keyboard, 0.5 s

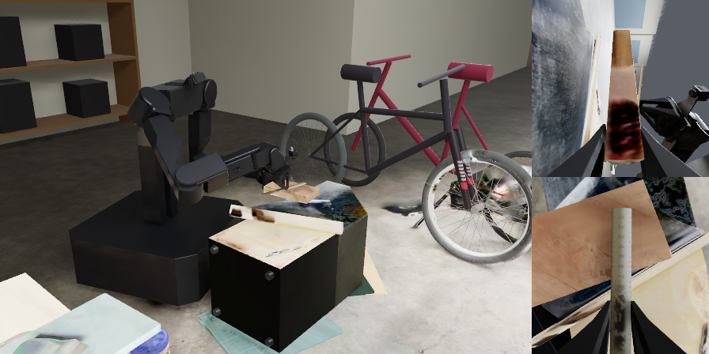R 69 646 1674, 36 89 29, 61 2 -79, 19. L 57 698 1835, 47 0 -88, 1 -100 0, 31. Camera 802, 0 34 94, 100 0 0

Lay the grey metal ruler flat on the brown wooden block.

R> d28 f2 w46 e1 x19 L> x31
